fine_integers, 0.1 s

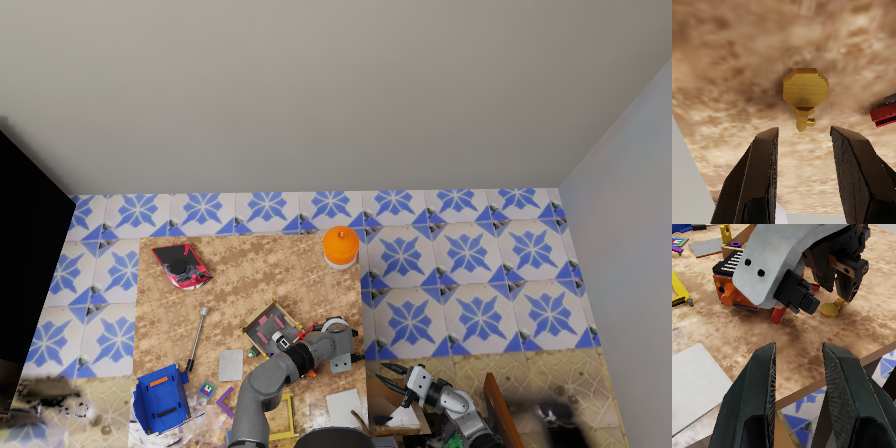R 226 -111 92, 47 84 -25, 87 -49 0, 21. L 345 -5 26, 40 5 -91, -14 99 -1, 24. Camera 73 13 1146, 44 -3 -90, -3 -100 2
22608,-11087,9168,-18052,-10554,-13895,2088,34452,-515,2616,-1893,27153,303,2383

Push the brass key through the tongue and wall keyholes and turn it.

22623,-11069,9189,-18051,-10535,-13900,2112,34639,-518,1991,-1847,27176,353,2372
